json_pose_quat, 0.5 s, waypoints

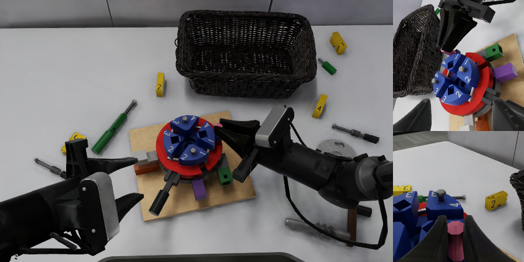R 318 -45 133, 54 83 -16, 84 -55 0, 13. L 186 93 220, 53 -66 -52, -77 -12 -63, 43. Camera -9 9 698, 50 -1 -87, -1 -100 1
{"right": {"position": [0.318, -0.045, 0.133], "rotation": [0.309, -0.671, -0.360, -0.570], "gripper": 0.013}, "left": {"position": [0.186, 0.093, 0.220], "rotation": [0.015, 0.566, -0.664, 0.487], "gripper": 0.043}}

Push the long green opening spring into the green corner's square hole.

{"right": {"position": [0.297, -0.069, 0.140], "rotation": [0.291, -0.685, -0.375, -0.553], "gripper": 0.040}, "left": {"position": [0.270, 0.140, 0.160], "rotation": [-0.022, 0.699, -0.536, 0.472], "gripper": 0.044}}
